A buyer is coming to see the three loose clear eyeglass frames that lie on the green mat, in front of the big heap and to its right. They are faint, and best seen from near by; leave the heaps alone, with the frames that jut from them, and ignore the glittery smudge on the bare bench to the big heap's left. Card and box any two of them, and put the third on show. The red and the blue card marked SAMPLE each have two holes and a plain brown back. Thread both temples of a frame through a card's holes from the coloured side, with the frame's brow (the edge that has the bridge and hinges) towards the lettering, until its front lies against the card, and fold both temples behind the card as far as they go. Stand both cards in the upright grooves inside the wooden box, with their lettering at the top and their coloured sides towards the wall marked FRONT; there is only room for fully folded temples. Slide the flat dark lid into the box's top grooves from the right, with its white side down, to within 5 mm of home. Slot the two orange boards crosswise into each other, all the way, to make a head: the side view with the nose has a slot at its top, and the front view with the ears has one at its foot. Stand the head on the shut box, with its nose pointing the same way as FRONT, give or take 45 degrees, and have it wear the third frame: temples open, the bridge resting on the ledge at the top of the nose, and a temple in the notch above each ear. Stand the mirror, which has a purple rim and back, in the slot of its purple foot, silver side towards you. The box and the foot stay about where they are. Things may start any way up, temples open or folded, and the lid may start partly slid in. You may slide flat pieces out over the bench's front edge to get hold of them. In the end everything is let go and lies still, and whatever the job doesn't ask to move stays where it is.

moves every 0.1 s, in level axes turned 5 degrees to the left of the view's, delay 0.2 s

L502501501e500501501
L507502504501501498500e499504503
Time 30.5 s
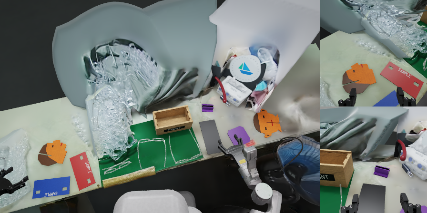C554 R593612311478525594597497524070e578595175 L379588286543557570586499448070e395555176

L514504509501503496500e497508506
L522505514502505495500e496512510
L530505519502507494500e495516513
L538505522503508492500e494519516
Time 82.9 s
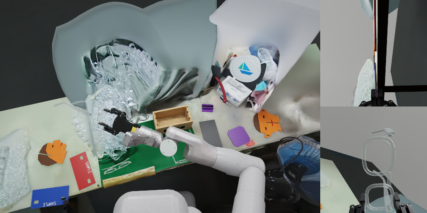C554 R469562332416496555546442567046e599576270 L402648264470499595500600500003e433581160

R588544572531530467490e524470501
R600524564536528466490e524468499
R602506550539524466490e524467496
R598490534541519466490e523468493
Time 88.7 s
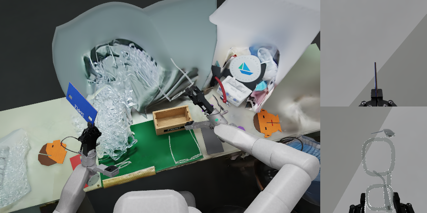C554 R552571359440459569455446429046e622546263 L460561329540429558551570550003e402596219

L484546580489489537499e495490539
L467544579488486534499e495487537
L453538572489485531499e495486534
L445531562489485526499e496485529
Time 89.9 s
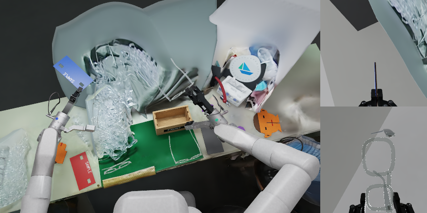C554 R552571359440459569455446429046e622546263 L431591380547495588467591523003e399587244

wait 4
L506500501500501501499e501500502
L522497504501504505499e504499509
L544493507503509509499e508498519
L565487509506514513499e512495529
L579483509508518518499e516491537
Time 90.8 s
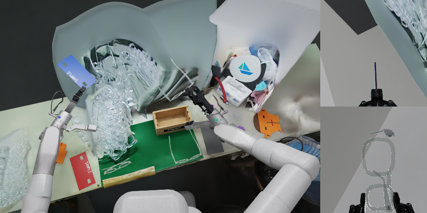C554 R552571359440459569455446429046e622546263 L440591382553497585462588527003e401586248

L588479508510520522499e519486542
L591476506512521525499e522479545
L588475502514521528499e523472546
L579475501515519531499e523466543
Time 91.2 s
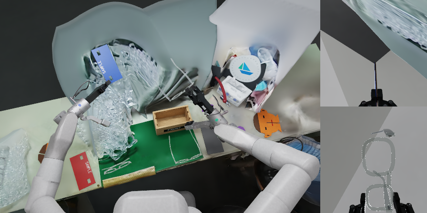C554 R552571359440459569455446429046e622546263 L474586384574509567447568550003e408580262

L567477501516516532499e523461539
L553477502516514532499e522459534
L538479504515511530499e521460527
L526478506514507525499e517465520
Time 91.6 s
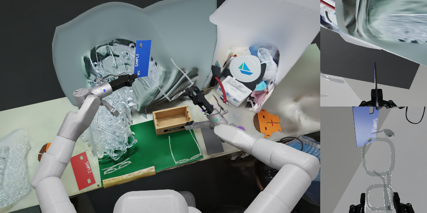C554 R552571359440459569455446429046e622546263 L502580384579533552439527575003e417568277

L516483505511504519499e513472513
L508489503506503511499e508483507
L502495502502501504499e503493503
hold
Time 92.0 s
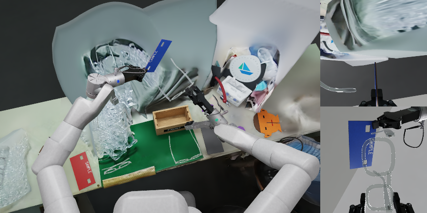C554 R552571359440459569455446429046e622546263 L509573386572546552442498581003e422557284

hold
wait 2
L502500498
L503501495
L503502494
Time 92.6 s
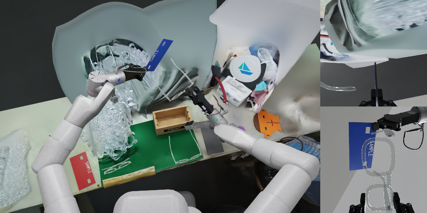C554 R552571359440459569455446429046e622546263 L509573386571547553441498581003e423556284

L501503495
L501502495
L502502496
L501502497
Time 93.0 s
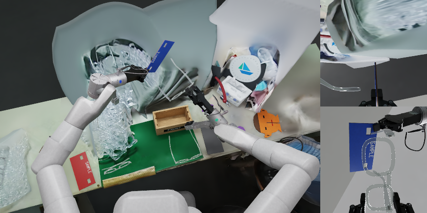C554 R552571359440459569455446429046e622546263 L511573384571547553442498581003e422557284

L501502497
L501502496
L501502496
L501502496
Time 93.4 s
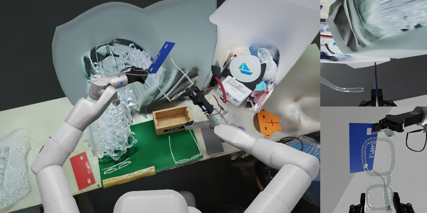C554 R552571359440459569455446429046e622546263 L512574382571547553442498581003e421557284

L501502496
L501502496
L501502496
L501502496
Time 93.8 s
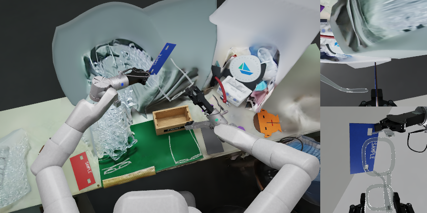C554 R552571359440459569455446429046e622546263 L512574381571547553442498581003e421558283

L501502497
hold
hold
hold
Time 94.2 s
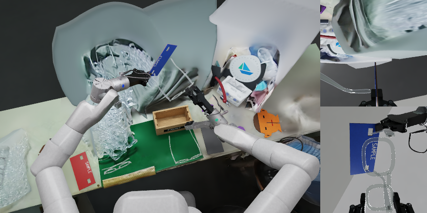C554 R552571359440459569455446429046e622546263 L513574380571547553442498581003e420559283

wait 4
L502498500501500499499
L505497501502500499498
L505499496
L505501490
L502503487
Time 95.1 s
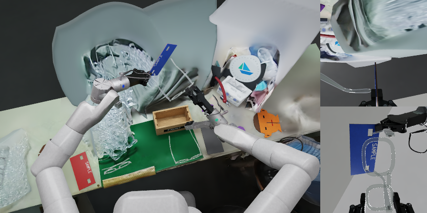C554 R552571359440459569455446429046e622546263 L514574380571545554441497581003e420560282

L500503488501500501499
L500503488
L501503488500500502499
L500503489500499502499
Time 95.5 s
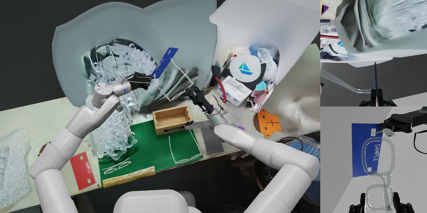C554 R552571359440459569455446429046e622546263 L514575374571546554441495581003e417562280

L500502489501499502499
L501503489503498503499
L502503489504496503499
L504502487505496502499
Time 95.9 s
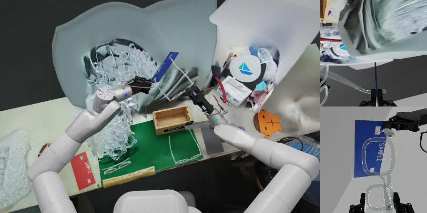C554 R552571359440459569455446429046e622546263 L514576371568547557439492579003e415564279

L504502487506497501499
L505503489508499501499
L506503490510500501499
L507504490511500501498
